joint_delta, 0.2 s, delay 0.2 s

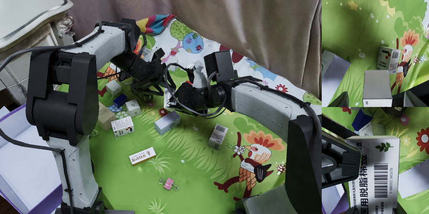R joints 16 83 50 -21 -36 28, 306 -5 138, 29 69 -66, 12 -71 -69, 26. L joints -9 108 86 -60 45 -5, 354 16 153, -2 -71 -71, -12 -70 70, 48. Camera -118 17 698, 60 2 -80, 4 -100 0

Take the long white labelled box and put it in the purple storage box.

R500500500500500500498 L487498482534494474490
